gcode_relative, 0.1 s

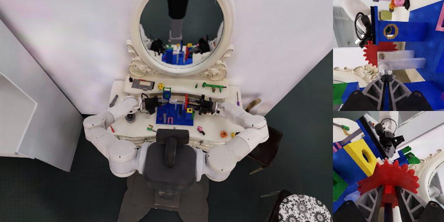R 472 -108 113, 24 96 -13, 49 0 87, 22. L 473 34 111, 23 -96 -16, -3 16 -99, 0. Camera -199 12 1242, 47 2 -88, 6 -100 1

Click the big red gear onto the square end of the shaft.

T1 G91 G1 X0.0 Y0.0 Z0.0 A0.0 B0.0 C0.0 S36.9
